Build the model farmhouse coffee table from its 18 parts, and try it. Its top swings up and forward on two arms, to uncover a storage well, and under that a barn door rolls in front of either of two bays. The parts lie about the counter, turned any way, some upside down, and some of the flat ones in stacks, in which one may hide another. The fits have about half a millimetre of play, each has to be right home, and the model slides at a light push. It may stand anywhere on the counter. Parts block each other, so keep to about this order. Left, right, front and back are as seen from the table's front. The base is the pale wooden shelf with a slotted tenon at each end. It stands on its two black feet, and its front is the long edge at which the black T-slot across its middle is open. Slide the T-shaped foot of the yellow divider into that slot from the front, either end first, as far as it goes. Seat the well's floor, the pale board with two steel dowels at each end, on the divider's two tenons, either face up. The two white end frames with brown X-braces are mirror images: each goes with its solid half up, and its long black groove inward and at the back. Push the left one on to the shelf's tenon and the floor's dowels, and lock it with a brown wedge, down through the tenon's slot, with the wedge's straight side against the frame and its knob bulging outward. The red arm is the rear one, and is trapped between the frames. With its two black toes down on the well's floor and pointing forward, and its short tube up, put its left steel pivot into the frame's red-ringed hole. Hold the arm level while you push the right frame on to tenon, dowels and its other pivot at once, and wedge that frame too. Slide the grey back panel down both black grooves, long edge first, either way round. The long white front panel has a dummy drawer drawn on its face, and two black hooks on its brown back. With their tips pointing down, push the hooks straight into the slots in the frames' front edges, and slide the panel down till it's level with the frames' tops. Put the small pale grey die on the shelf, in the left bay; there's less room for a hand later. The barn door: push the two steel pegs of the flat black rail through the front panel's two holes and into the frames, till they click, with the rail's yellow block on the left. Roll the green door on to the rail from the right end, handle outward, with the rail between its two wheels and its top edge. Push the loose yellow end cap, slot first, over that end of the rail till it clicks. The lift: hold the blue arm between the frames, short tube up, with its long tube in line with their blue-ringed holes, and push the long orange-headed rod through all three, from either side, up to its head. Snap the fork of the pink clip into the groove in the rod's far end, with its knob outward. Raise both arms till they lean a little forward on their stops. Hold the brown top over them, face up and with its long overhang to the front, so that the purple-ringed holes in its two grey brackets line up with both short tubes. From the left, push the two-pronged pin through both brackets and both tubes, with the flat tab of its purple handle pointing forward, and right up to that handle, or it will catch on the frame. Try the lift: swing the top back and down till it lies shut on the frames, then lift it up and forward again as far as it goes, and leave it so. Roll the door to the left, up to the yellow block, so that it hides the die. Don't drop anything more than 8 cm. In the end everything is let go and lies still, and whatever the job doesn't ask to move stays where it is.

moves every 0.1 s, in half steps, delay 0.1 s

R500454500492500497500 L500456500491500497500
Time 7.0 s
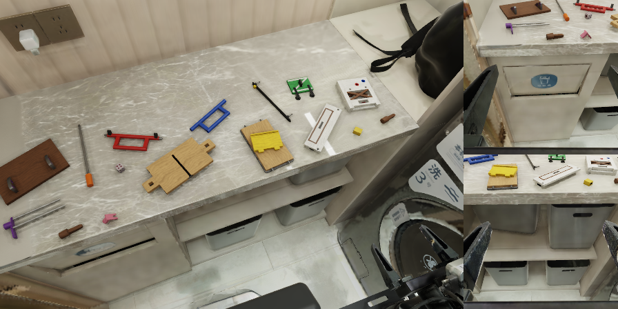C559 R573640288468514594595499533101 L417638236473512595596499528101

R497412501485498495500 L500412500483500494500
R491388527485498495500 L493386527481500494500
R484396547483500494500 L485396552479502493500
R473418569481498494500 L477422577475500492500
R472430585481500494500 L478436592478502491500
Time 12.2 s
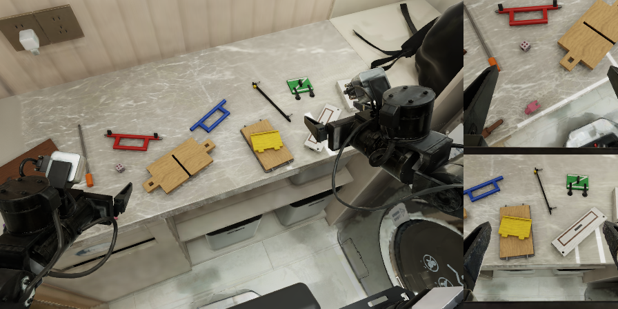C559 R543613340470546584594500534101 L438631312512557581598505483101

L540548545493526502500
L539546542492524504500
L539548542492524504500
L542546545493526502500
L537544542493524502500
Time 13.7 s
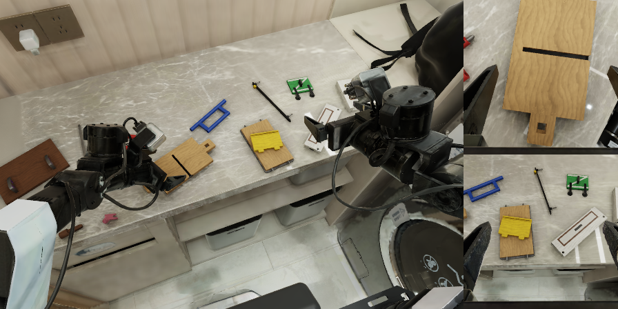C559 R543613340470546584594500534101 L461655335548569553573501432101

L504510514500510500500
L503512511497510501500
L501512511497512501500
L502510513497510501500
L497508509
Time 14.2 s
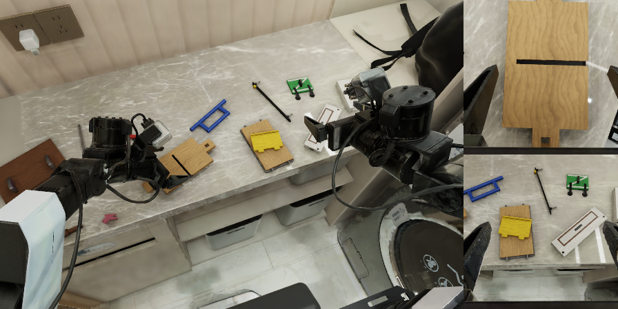C559 R543613340470546584594500534101 L463657337553571547566500425101

L496504505
L495502503
L495500503
L495500503
L495500503
L495500503
L496500501
L496502501
L496502501
L495500503
L495500503
L496502501
L496502501
L503514505
L511528510500502500500
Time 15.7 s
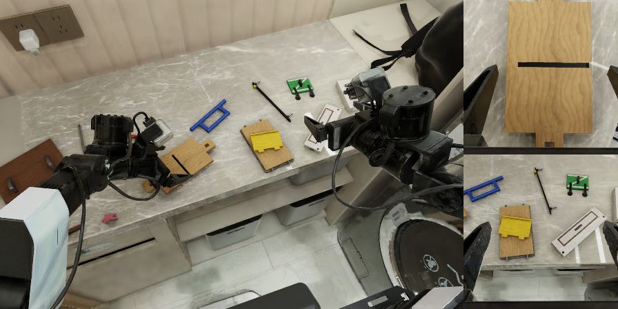C559 R543613340470546584594500534101 L463657338553570547566501425101

L513536511
L513536511500502500500
L511522512
L508516509
L503510505
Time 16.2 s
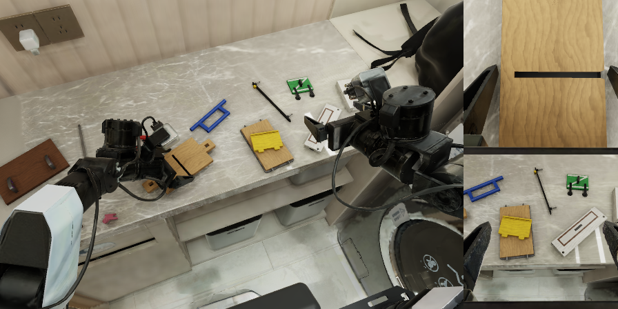C559 R543613340470546584594500534101 L465664340554570546565500424101

L501504503
L499500502502500501460
L499500502502500501460
L499500502500500500460
L499500502500500500460
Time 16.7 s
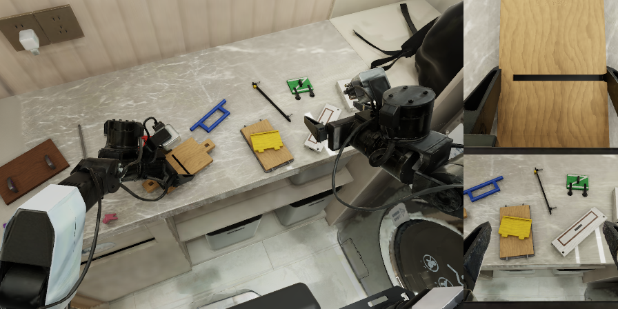C559 R543613340470546584594500534101 L466665341554570546565501424090

L499500502500500500460
L500490500
L498480499
L498464499
L500452500
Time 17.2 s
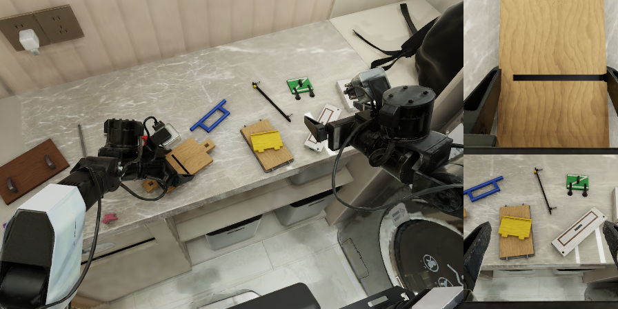C559 R543613340470546584594500534101 L465664340553572544565499424090

L501438504
L501426509509500499490
L501440511511500499490
L501462509509500499490
L503478505507500498490
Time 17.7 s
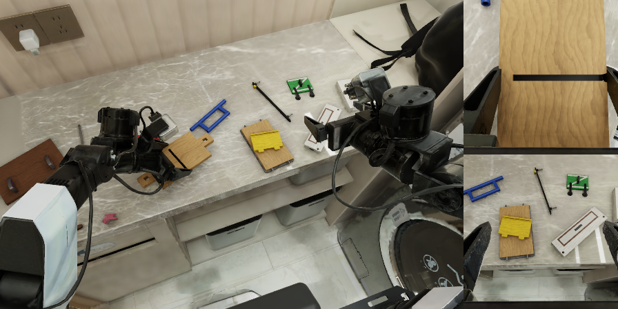C559 R543613340470546584594500534101 L465656340553572544565499424090

L503482505
L502480507505502497490
L502478507507502498490
L501480509507500498490
L500482506506500500490
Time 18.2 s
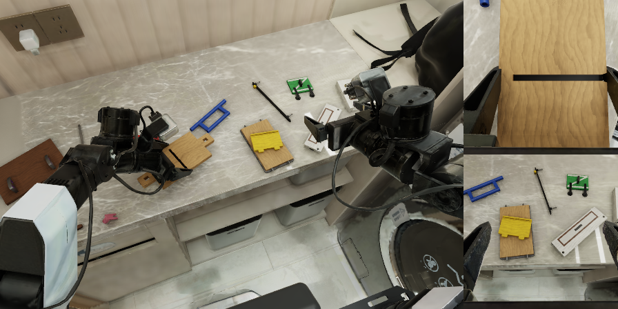C559 R543613340470546584594500534101 L465656340553572544565499424090

L500480506506500500490
L502480507507500498490
L502478507507502498490
L502478507507502498490
L502478507507500498490
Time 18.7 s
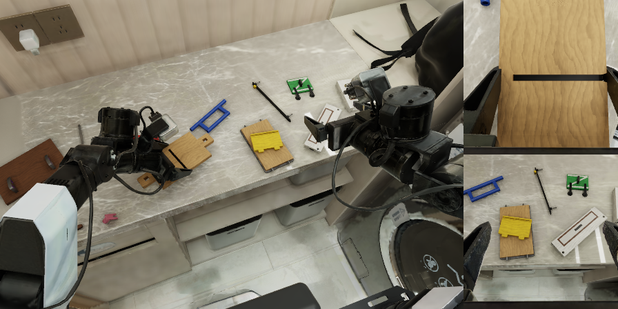C559 R543613340470546584594500534101 L465656340553573544565499424090

L502480507507500498490
L502480507507500498490
L502480507507500498490
L500478506507500498490
L501478504507502498490
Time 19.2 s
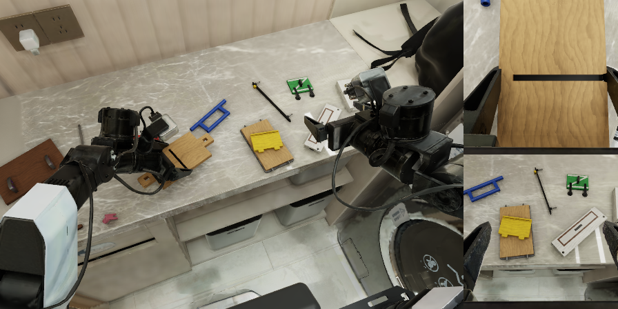C559 R543613340470546584594500534101 L465657340553573544565499424090

L502478507507502498490
L502478507507500498490
L500478506506500500490
L500478506506500500490
L502478507507500498490
